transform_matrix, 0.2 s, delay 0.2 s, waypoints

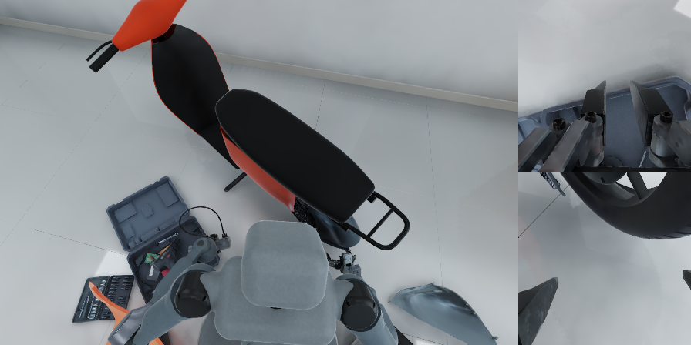R 306 -343 96, 79 19 -59, 24 -97 1, 101. L 291 265 181, 39 -1 -92, -88 -29 -37, 20. Camera -94 38 1515, 52 3 -86, 6 -100 0
right matrix: 0.567 0.240 0.788 0.306 0.151 -0.971 0.187 -0.343 0.810 0.013 -0.587 0.096; gripper: 0.101
left matrix: 0.265 -0.882 0.391 0.291 -0.957 -0.291 -0.007 0.265 0.120 -0.372 -0.921 0.181; gripper: 0.020

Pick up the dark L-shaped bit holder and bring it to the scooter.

left matrix: 0.003 -0.932 0.361 0.287 -0.999 0.012 0.039 0.235 -0.041 -0.361 -0.932 0.171
